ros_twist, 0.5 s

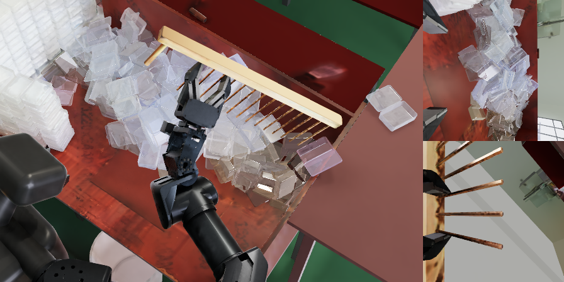R 520 -106 587, 83 30 47, -54 65 54, 61. L 248 233 152, 94 -14 -31, -15 -99 -1, 107. Camera -42 -631 1457, 41 38 -83, 69 -73 0

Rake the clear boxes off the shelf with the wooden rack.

right_twist: {linear: {x: 0.095, y: -0.009, z: 0.091}, angular: {x: -0.05, y: -0.06, z: 0.02}}
right_gripper: {position: 0.019}
left_twist: {linear: {x: 0.000, y: 0.000, z: 0.000}, angular: {x: 0.00, y: 0.00, z: 0.00}}
left_gripper: {position: 0.107}
